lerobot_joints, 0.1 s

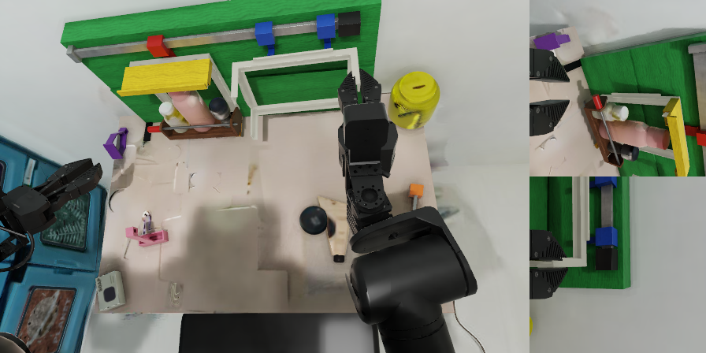R joints 19 -17 2 -135 -21 33 -14, 502 -235 279, 96 4 -28, 4 -100 -2, 8. L joints 32 28 25 -126 20 34 -33, 403 321 182, 75 -36 -55, -43 -90 0, 23. Camera 150 -205 829, 32 21 -93, 3 -98 -21
{"right_j1.pos": 19.0, "right_j2.pos": -17.2, "right_j3.pos": 1.7, "right_j4.pos": -134.5, "right_j5.pos": -21.2, "right_j6.pos": 33.0, "right_j7.pos": -14.2, "right_grip.pos": 8, "left_j1.pos": 32.1, "left_j2.pos": 28.5, "left_j3.pos": 25.1, "left_j4.pos": -125.9, "left_j5.pos": 19.8, "left_j6.pos": 34.3, "left_j7.pos": -32.6, "left_grip.pos": 21}

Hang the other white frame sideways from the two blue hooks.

{"right_j1.pos": 17.2, "right_j2.pos": -16.1, "right_j3.pos": 3.6, "right_j4.pos": -132.4, "right_j5.pos": -18.8, "right_j6.pos": 32.3, "right_j7.pos": -16.7, "right_grip.pos": 0, "left_j1.pos": 32.2, "left_j2.pos": 28.3, "left_j3.pos": 25.1, "left_j4.pos": -125.8, "left_j5.pos": 19.9, "left_j6.pos": 34.4, "left_j7.pos": -32.5, "left_grip.pos": 22}
